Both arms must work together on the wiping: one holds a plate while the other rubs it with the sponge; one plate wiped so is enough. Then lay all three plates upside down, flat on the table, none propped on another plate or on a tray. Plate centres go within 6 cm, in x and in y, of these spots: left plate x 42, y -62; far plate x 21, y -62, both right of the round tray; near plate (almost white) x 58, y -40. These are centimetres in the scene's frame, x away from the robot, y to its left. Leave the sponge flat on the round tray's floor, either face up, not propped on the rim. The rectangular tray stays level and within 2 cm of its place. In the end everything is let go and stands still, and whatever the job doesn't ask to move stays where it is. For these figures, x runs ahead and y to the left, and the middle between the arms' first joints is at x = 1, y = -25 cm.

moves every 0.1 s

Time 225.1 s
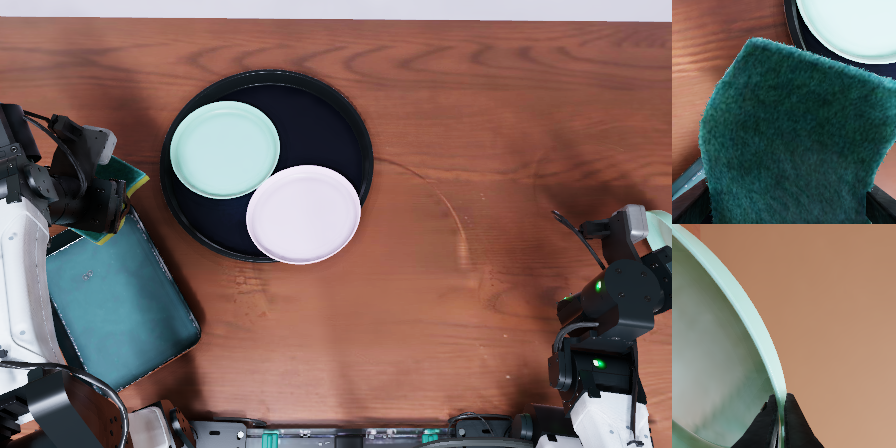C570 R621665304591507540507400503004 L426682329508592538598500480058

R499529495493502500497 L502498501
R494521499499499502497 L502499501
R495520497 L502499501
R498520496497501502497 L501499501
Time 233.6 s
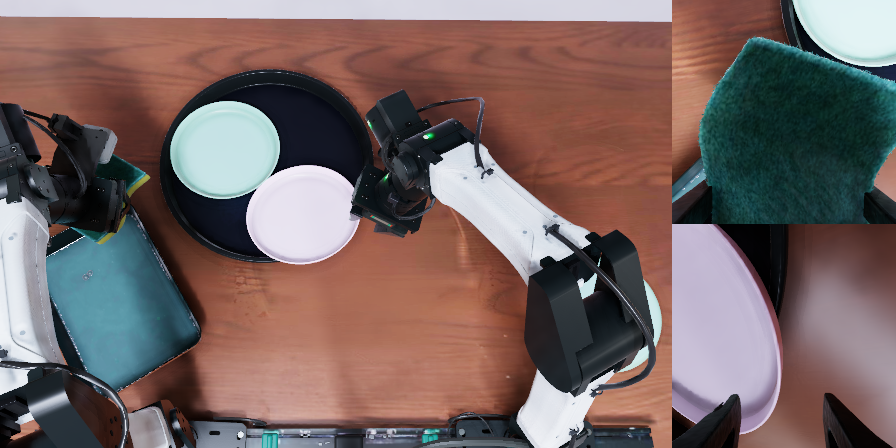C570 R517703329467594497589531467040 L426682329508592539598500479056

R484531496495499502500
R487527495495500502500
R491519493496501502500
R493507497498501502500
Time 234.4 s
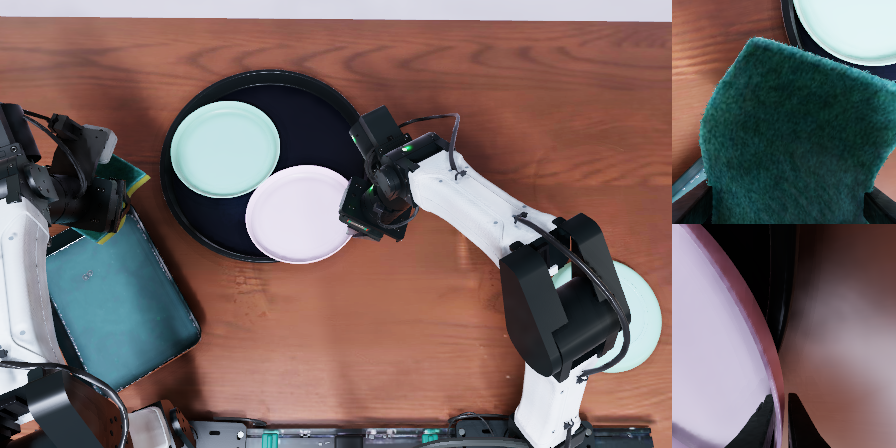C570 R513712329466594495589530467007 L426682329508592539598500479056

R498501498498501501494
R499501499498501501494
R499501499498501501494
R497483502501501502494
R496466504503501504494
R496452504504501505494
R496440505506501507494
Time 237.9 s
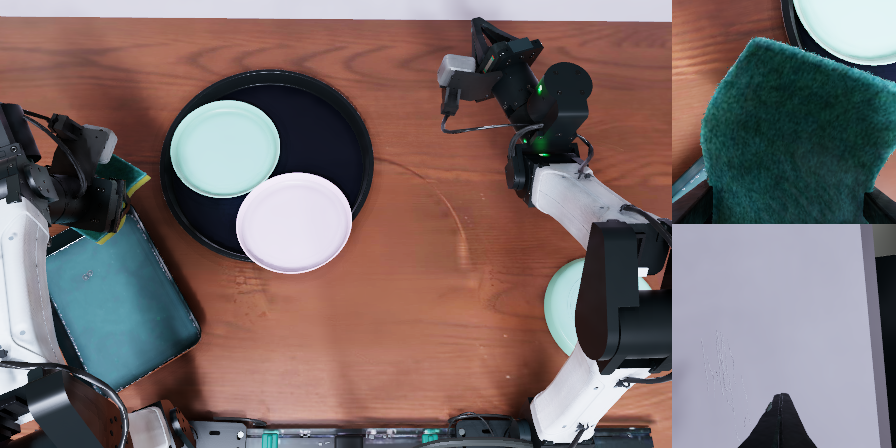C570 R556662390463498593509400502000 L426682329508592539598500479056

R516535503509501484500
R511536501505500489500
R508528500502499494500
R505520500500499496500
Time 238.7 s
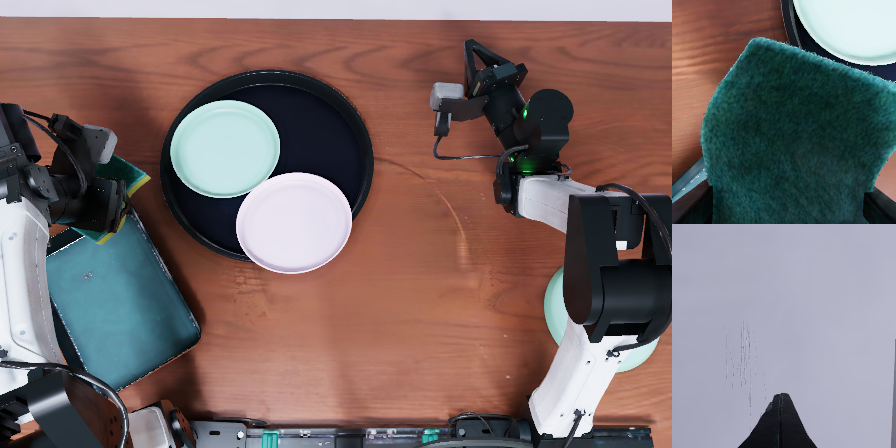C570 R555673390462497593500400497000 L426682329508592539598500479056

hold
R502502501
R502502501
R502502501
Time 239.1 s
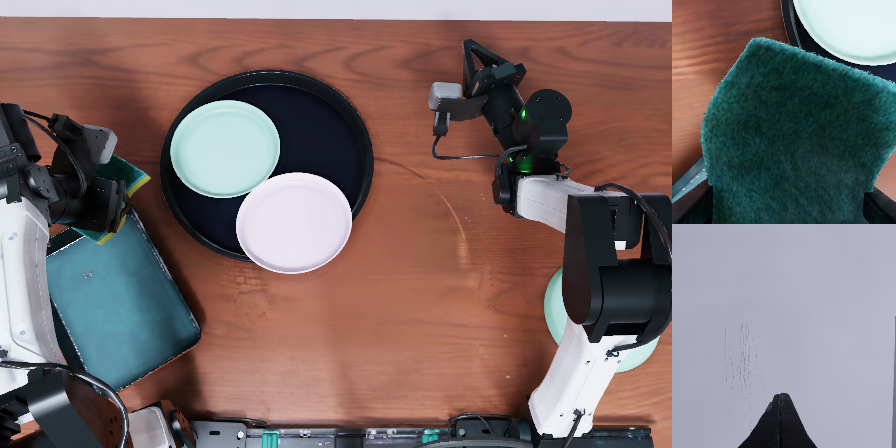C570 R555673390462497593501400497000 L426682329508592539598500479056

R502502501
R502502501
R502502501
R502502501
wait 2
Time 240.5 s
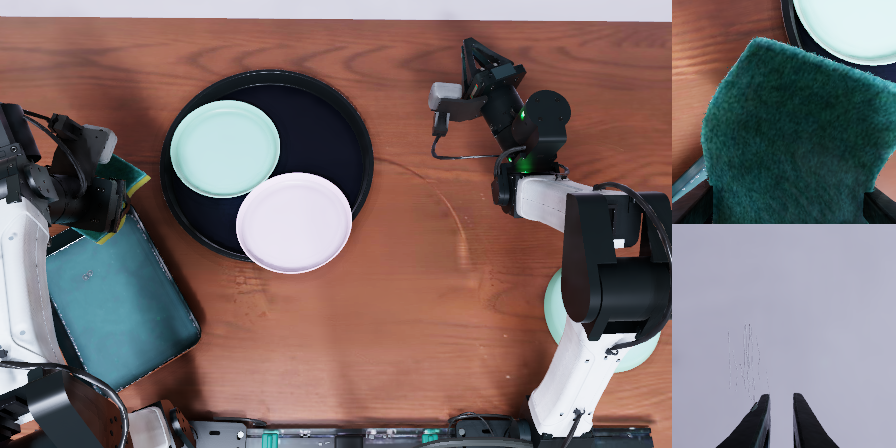C570 R555674391463497593502400497011 L426681329508592539598500479056

hold
hold
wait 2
R498493498498500502515
R497487496496499504515
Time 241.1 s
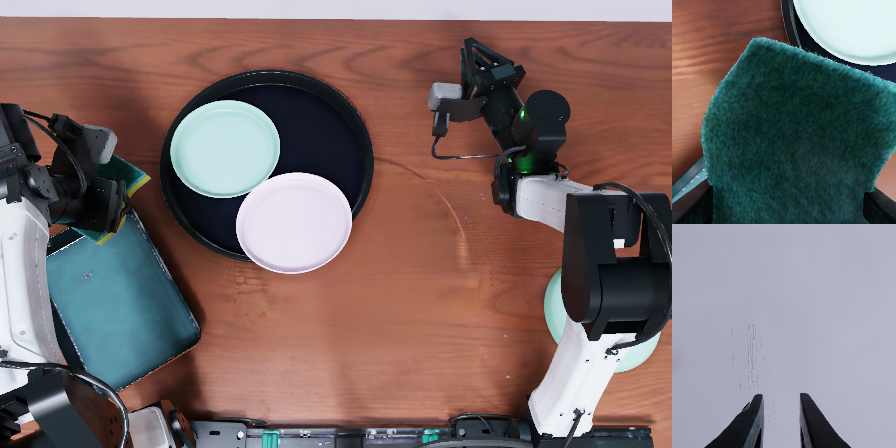C570 R555676391463500593503400501021 L426681329508592539598500479056

R492488492490499511518
R487483489488498516511
R478482484482497523505
R472486480477496528500
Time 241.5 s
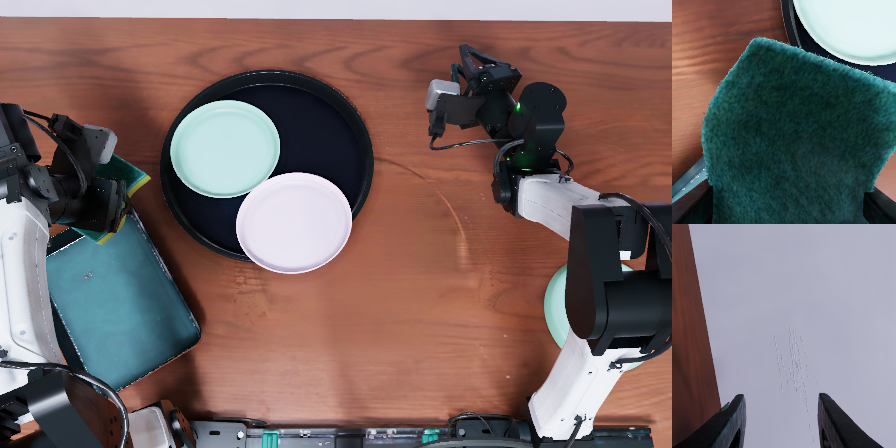C570 R552680388461515591518404524035 L426681329508592539598500479056

R469480481476497531500
R469471483477498533500
R469470483476501533500
R469466484476503532500
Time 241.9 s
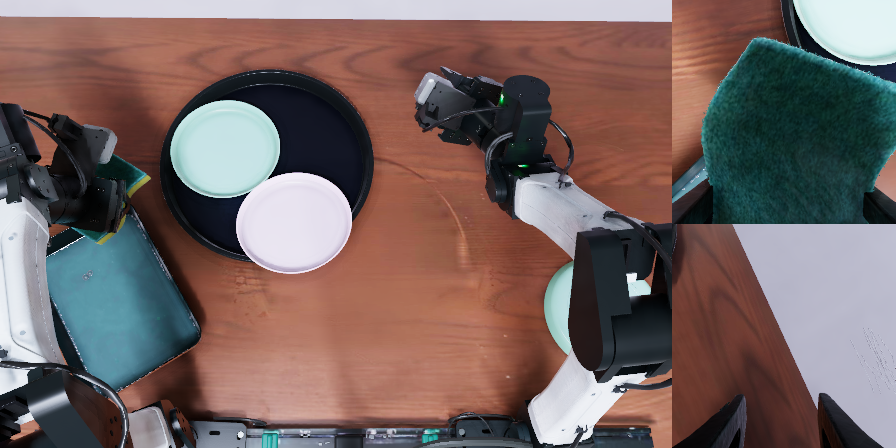C570 R544684380456536582544429555035 L426681329508592539598500479056

R469465482476505531500
R471466481475507531500
R473469479474510529500
R473471478473512528500
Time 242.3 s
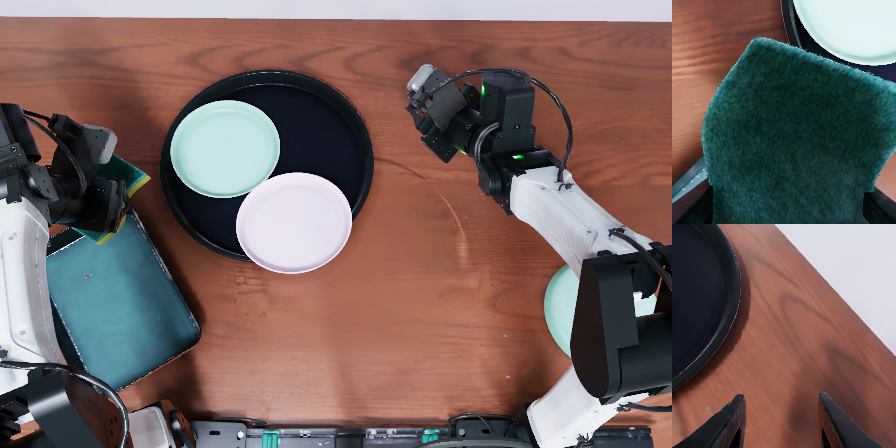C570 R537687371453555569565468569035 L426681329508592539598500479056

R473470476472515526500
R474469476472517524500
R475468475473519522500
R476468474473520520500
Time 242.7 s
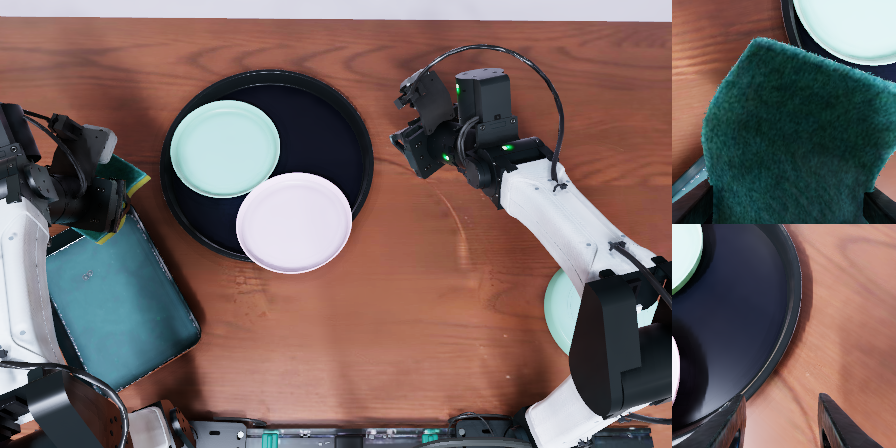C570 R530689359453572551579509560035 L426681329508592539598500479056

R477470472472522518500
R477471472472523516500
R478475471471526513500
R478480470470527511500
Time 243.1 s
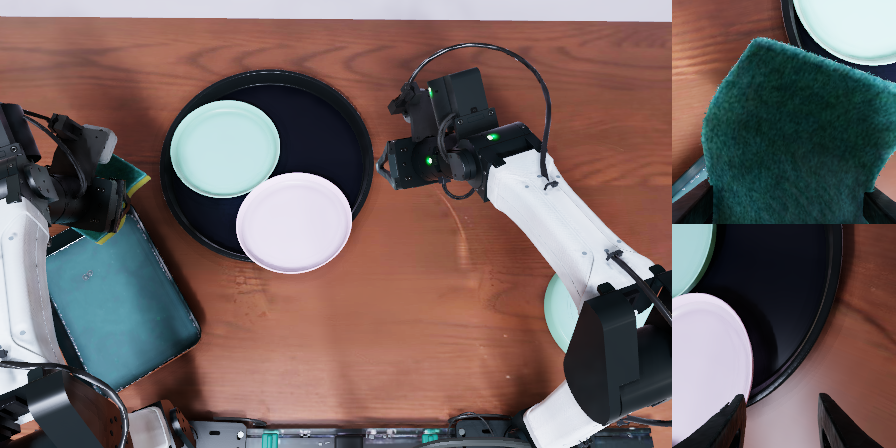C570 R526689348456583533588533534035 L426681329508592539598500479056

R480483469470529507500
R481487467469529505500
R481490469471529502500
R482493470473529500500
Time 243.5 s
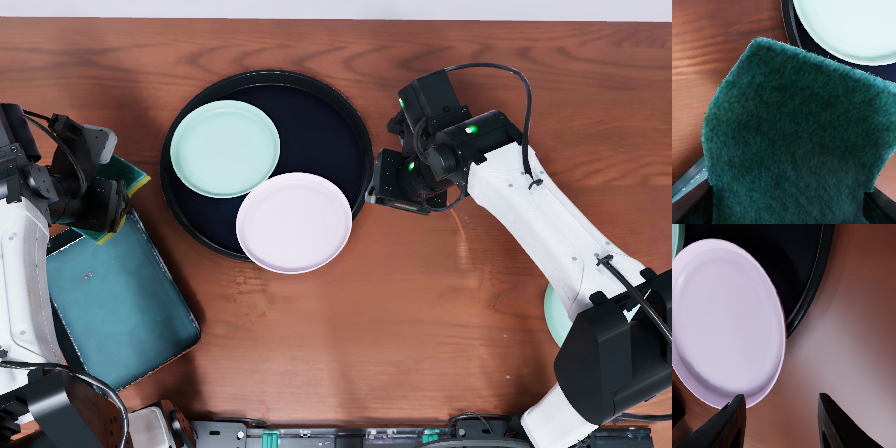C570 R521689332462592508592538489035 L426681329508592539598500479056

R483507474478524498500
R484520476481520497500
R484527487488513499500
R485531492493508500500
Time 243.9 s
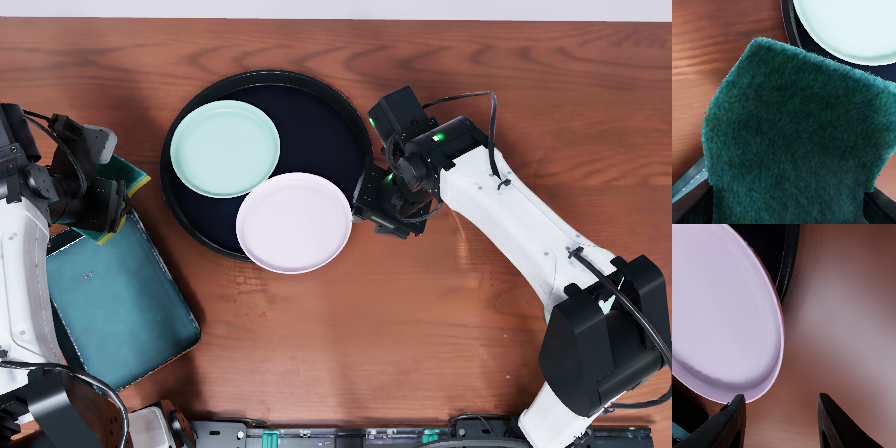C570 R517695326466594499588532465035 L426681329508592539598500479056

R488525496497504500500
R491518494
R494509495
R496504496
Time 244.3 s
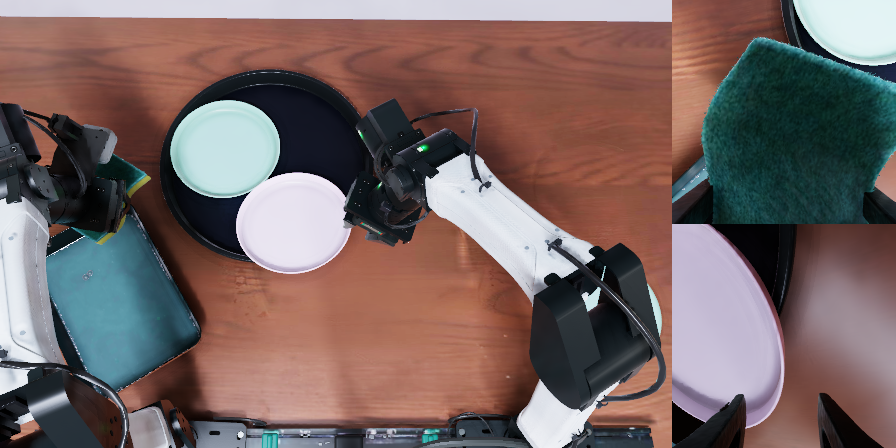C570 R514700326466594498587531462035 L426681329508592539598500479056

R497502497
R497502497
R497502497
R497502497
R497502497
R498501497
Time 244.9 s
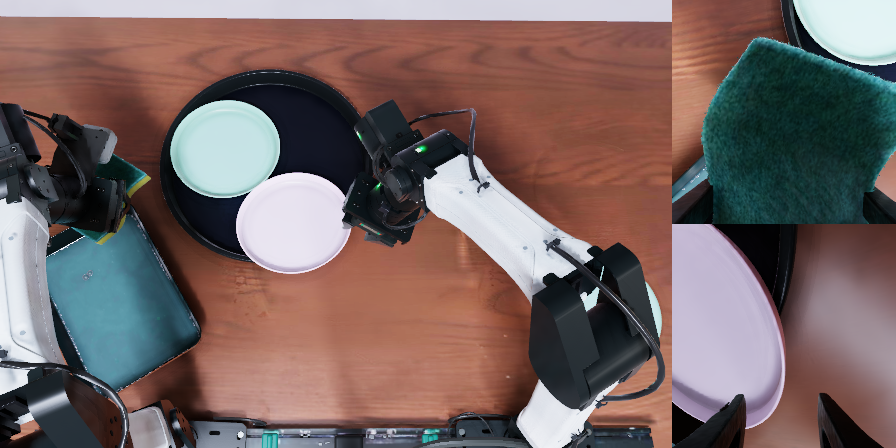C570 R514701325466594498587531462035 L426681329508592539598500479056

R499501498
hold
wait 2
R493506496499499504500
R488512493497498507500
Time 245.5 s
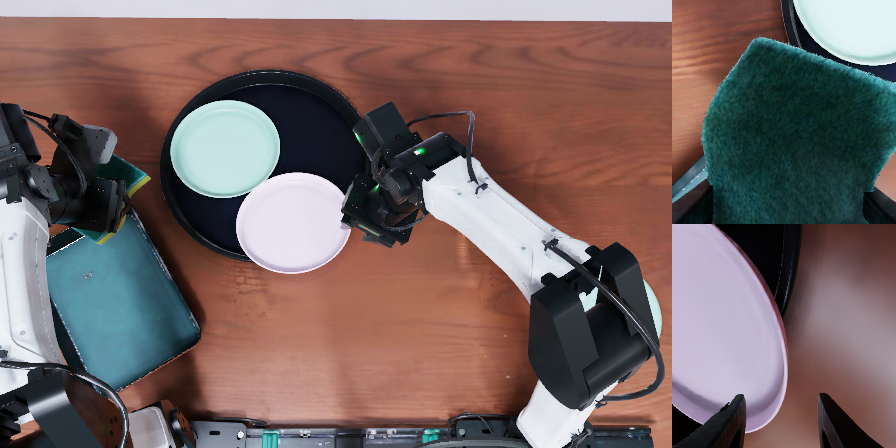C570 R513702325465594499587532462035 L426681329508592539598500479056

R485521491496498506500
R482527492495499506500
R485522493496500504500
R490515493496500503500
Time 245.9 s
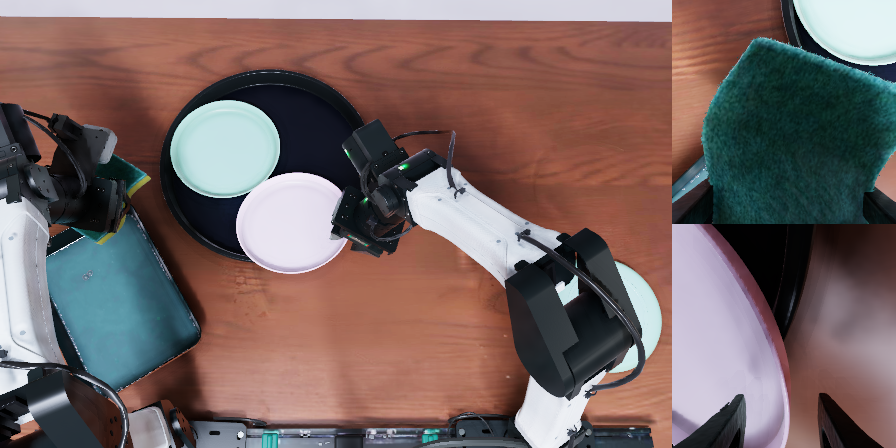C570 R509711324462592497587534463035 L426681329508592539598500479056

R497506498499501500500
R502503502501502498500
R503502502501502498464
R502501501500501499464
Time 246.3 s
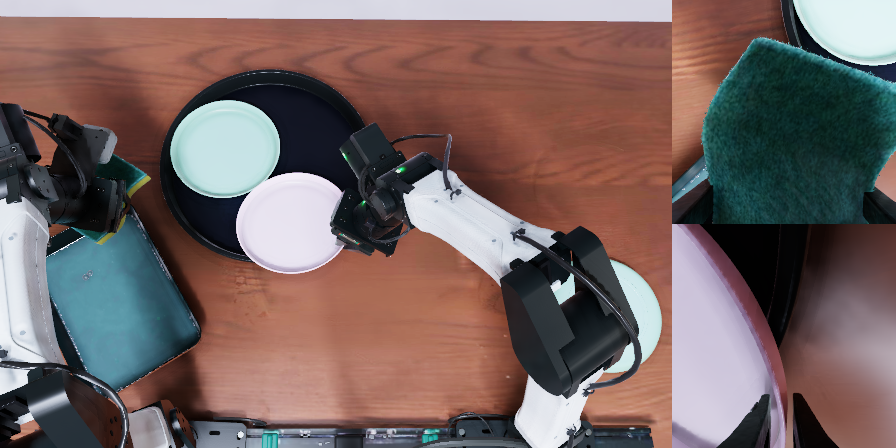C570 R509712324462593497586534462010 L426681329508592539598500479056

R501500501500501499489
R502500500500500499493
R502500500500500499493
R502500500500500499493
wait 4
R502491501501500499493
R502482502502500499493
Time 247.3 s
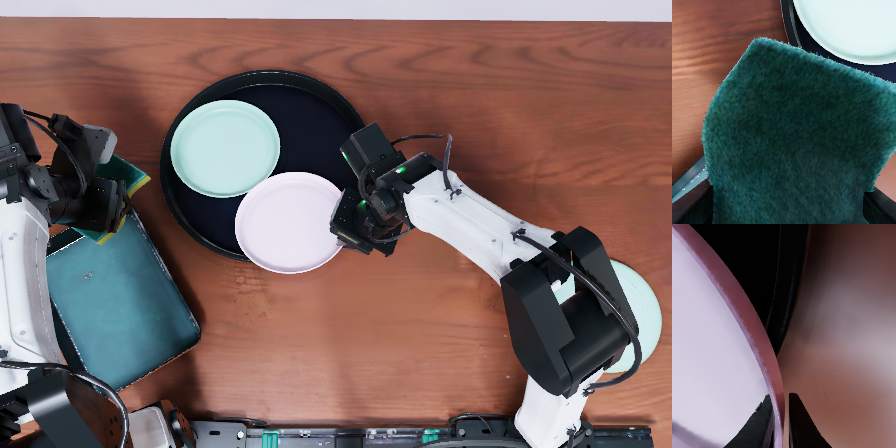C570 R509712324462593497586534462008 L426681329508592539598500479056

R500466504505500501493
R497452508508499504493
R498439510511497506493
R497430511513495508494
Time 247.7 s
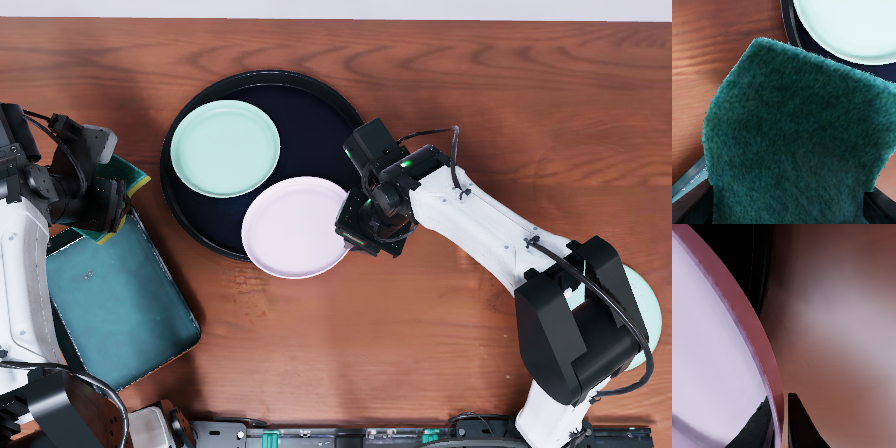C570 R512705321467594494588529461007 L426681329508592539598500479056

R501424522519492511494
R507423532524490512494
R509427544533484512494
R508431551540478512494
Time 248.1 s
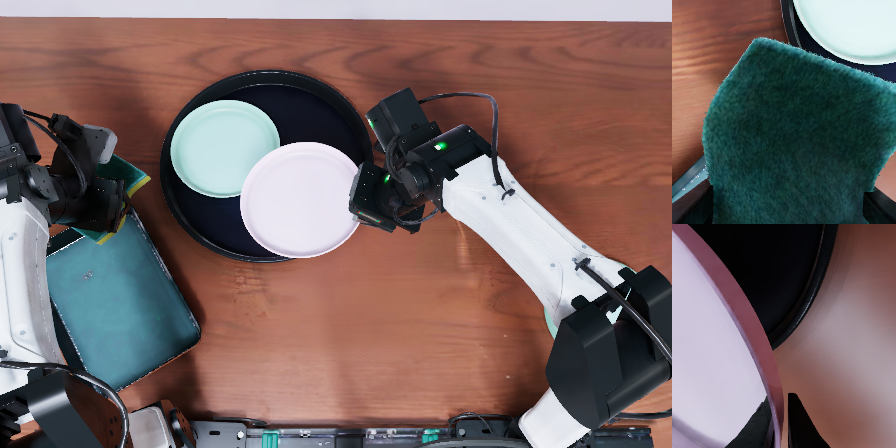C570 R515690329460591509588541477007 L426681329508592539598500479056

R509443548542472509494
R513453540541470504494
R516454538543469500494
R517454536544469498494
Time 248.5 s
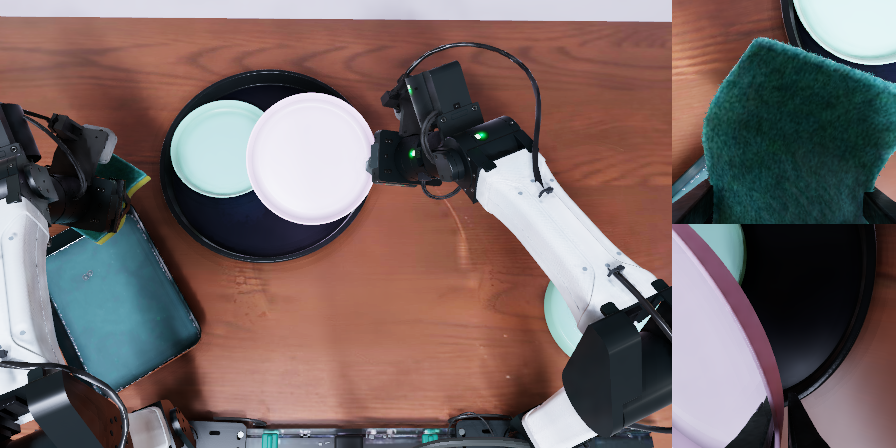C570 R519681345453582533588544518007 L426681329508592539598500479056

R519456534545470494494
R519456533545472491494
R520457531545473488494
R521457530545475486494
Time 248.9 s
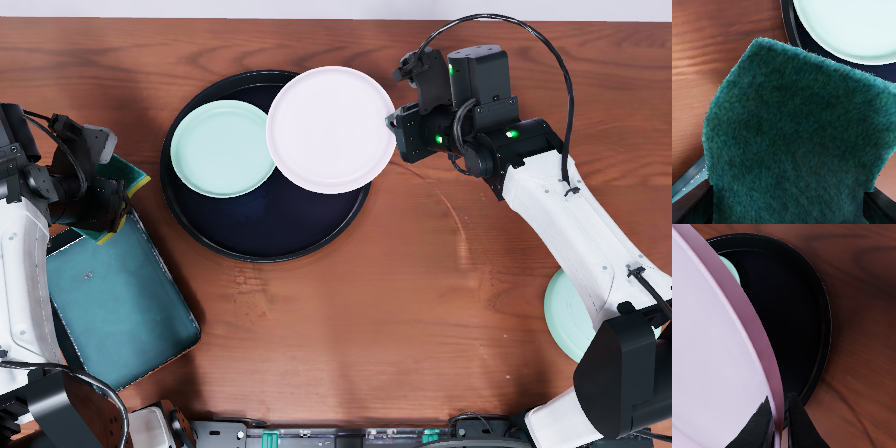C570 R526674360450567555582518554007 L426681329508592539598500479056

R523461528545477482494
R523465526544479480494
R524473525541481477494
R525480526539483475494
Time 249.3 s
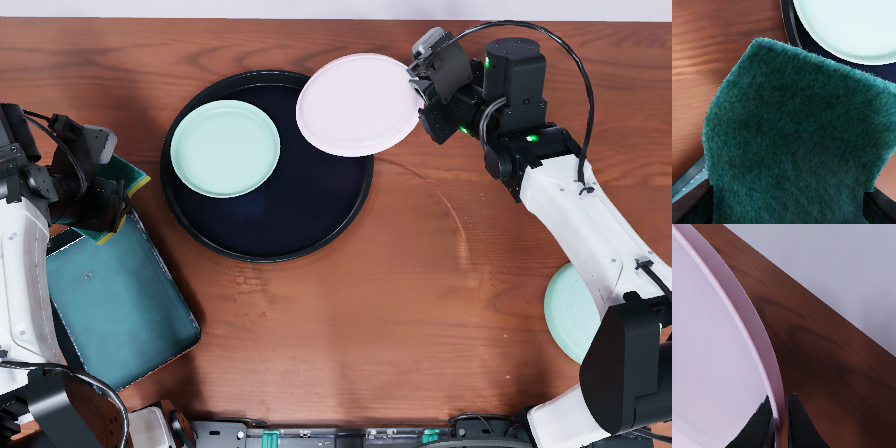C570 R534667371451549572571474565007 L426681329508592539598500479056

R526483525539485473494
R527487524538487471494
R528492522536491469494
R529491521535493468494
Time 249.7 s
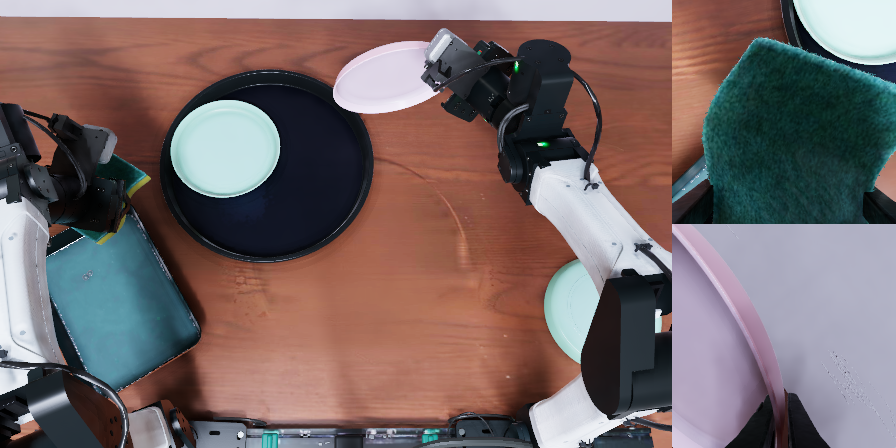C570 R543663380455531584555435553007 L426681329508592539598500479056

R531492520534497466494
R533493519534500465494
R533498517532502465494
R532502515529504465494
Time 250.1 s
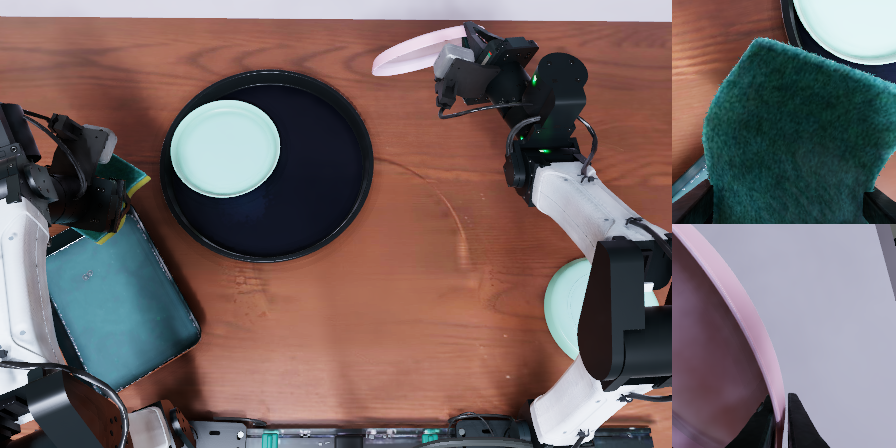C570 R553661388462507592524404518007 L426681329508592539598500479056

R529512511523505470494
R526519508519505475494
R520525505512503483494
R515529503506502489494
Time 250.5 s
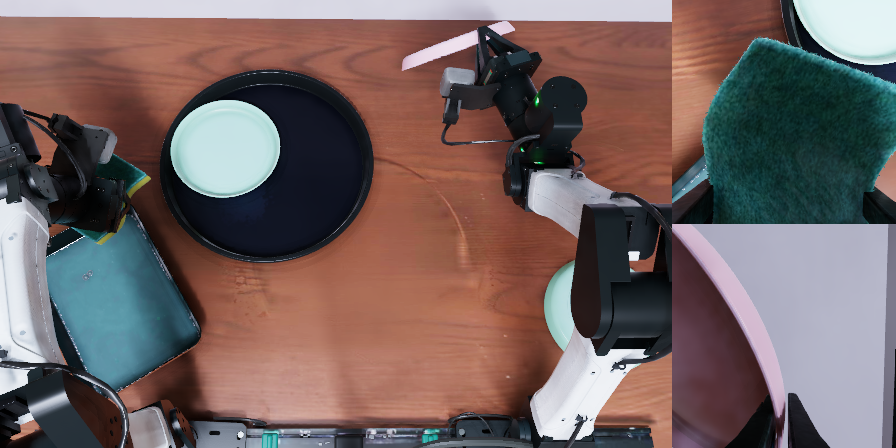C570 R559669392467498594501400499007 L426681329508592539598500479056

R510521500503501494494
R506511499503500496494
R491500498503497501494
R477494497502494505494
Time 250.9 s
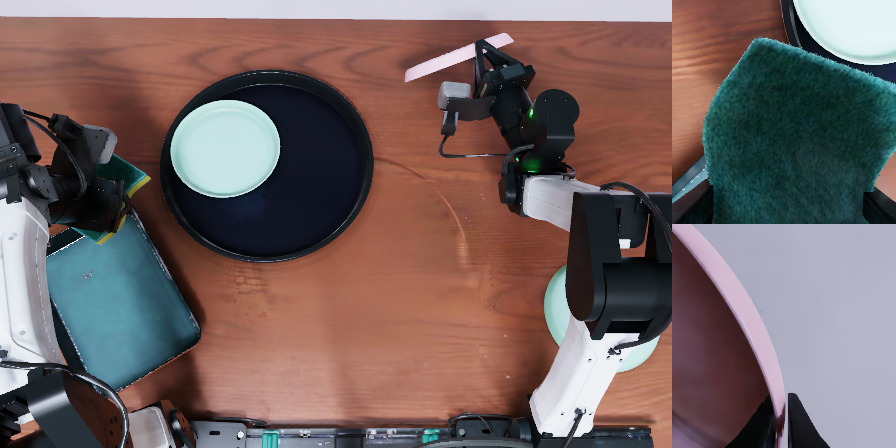C570 R560676392467499594498400498007 L426681329508592539598500479056

R481493497501495505494
R485493497501495504494
R494493498501497503494
R498493498501498503494
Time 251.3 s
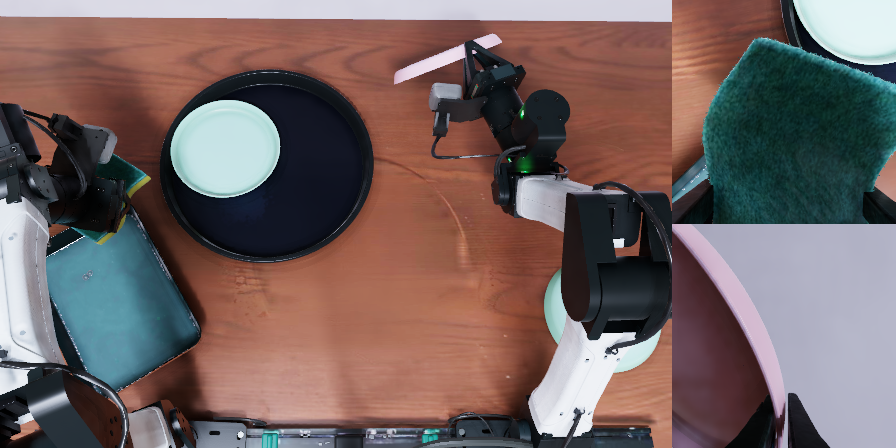C570 R556676391464499593499400499007 L426681329508592539598500479056

R498493498502498503494
R498493498502498502494
R498493499502498502494
R498493499501498502494
R498493499501498502494
R498493499502498502494
R498493499502498502494
R498493499501498502494
R498493499501498502494
R497493498502497503494
R496493498503497504494
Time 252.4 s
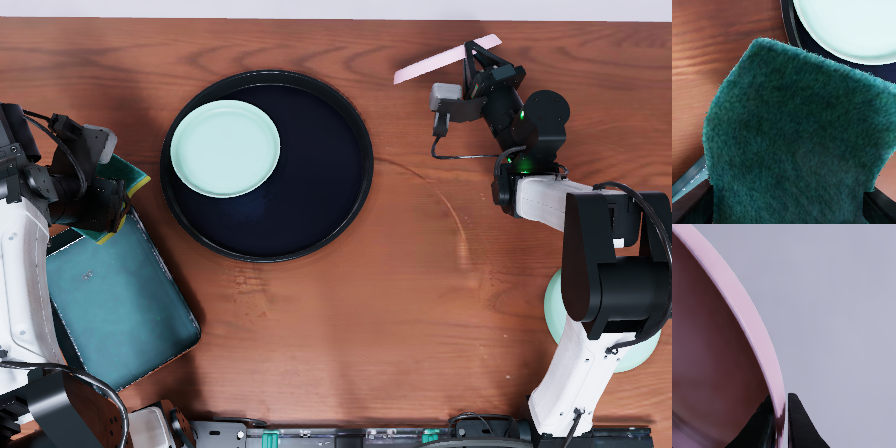C570 R556675391464498593500400498007 L426681329508592539598500479056

R496501498503497504494
R496509498502497503494
R499510495500497501514
R503503492500497500500
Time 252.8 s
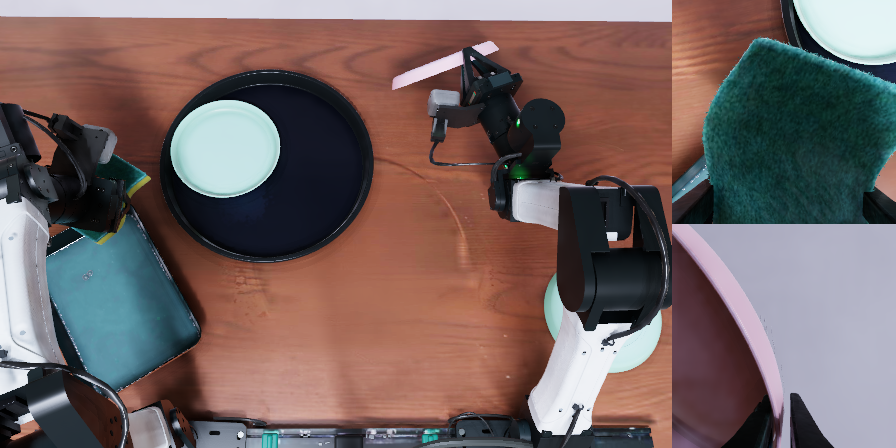C570 R556680390464498593501400498014 L426681329508592539598500479056

R510495486499497497515
R515495481496497495505
R515498476492497493514
R513495475492497493512
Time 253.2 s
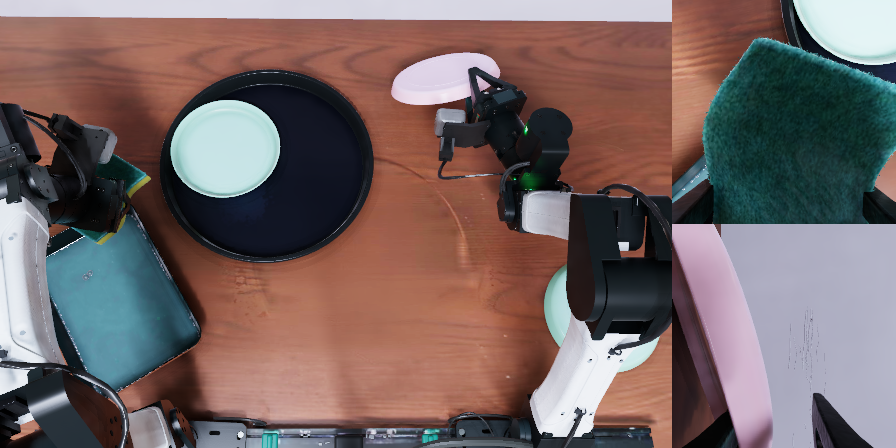C570 R560689385465514592497401514032 L426681329508592539598500479056

R508499477491497492514
R508507479490497492508
R510506490492499492508
R512502499494500491500
